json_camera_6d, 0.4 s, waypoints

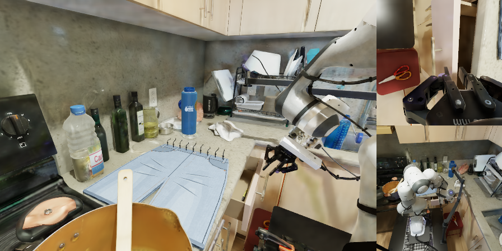R 328 183 743, -44 76 47, -76 -60 25, 27. Camera 432, 1 -94 -34
{"arm": {"position": [0.328, 0.183, 0.743], "rotation": [-0.477, 0.248, -0.843, -0.758, -0.601, 0.252], "gripper": 0.027}}

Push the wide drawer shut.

{"arm": {"position": [0.351, 0.190, 0.749], "rotation": [-0.483, 0.289, -0.827, -0.706, -0.687, 0.172], "gripper": 0.027}}
